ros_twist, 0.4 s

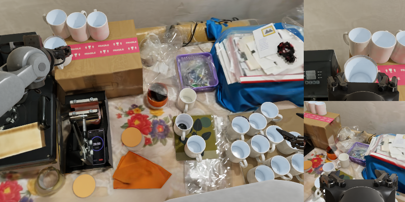R 296 -443 368, 73 32 -60, 40 -92 0, 89. L 716 261 353, 74 -1 -67, -5 -100 -4, 77. Camera 110 17 1087, 42 -7 -91, -18 -98 0

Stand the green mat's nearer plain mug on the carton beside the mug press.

right_twist: {linear: {x: 0.000, y: 0.000, z: 0.000}, angular: {x: 0.00, y: 0.00, z: 0.00}}
right_gripper: {position: 0.089}
left_twist: {linear: {x: 0.003, y: 0.008, z: -0.025}, angular: {x: 0.00, y: 0.00, z: 0.00}}
left_gripper: {position: 0.063}
